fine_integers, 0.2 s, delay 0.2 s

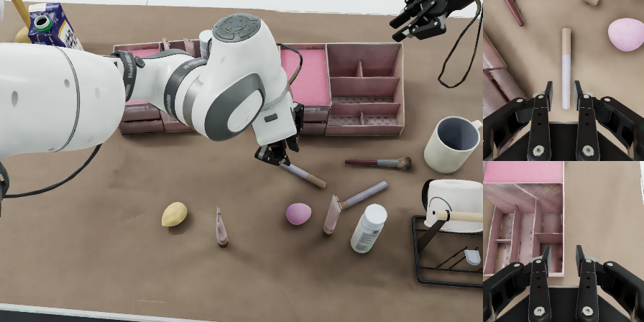R 740 -228 150, -5 64 -77, 100 7 0, 35. L 482 -20 60, 0 -26 -97, -87 47 -12, 32. Camera -5 -3 863, 50 8 -86, 9 -99 -4
73983,-22793,15002,-17508,-18713,-6268,3472,48172,-1988,5954,15159,-25770,3358,3181

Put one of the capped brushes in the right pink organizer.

74088,-22710,15034,-17546,-18677,-6320,3529,48325,-1945,5395,15391,-25948,3493,3144
